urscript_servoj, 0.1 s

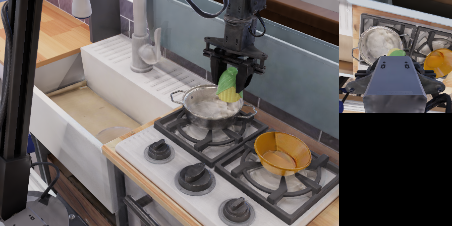R joints 5 18 0 0 72 -7, 358 39 105, -2 -1 -100, 23 -97 0, 32. Camera -59 -317 432, 52 62 -58, 77 -64 0
servoj([0.0920, 0.3189, -0.0010, 0.0039, 1.2525, -0.1214])
rq_move(108)

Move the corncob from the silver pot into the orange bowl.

servoj([0.0102, 0.3011, 0.0212, 0.0066, 1.2381, -0.2058])
rq_move(255)
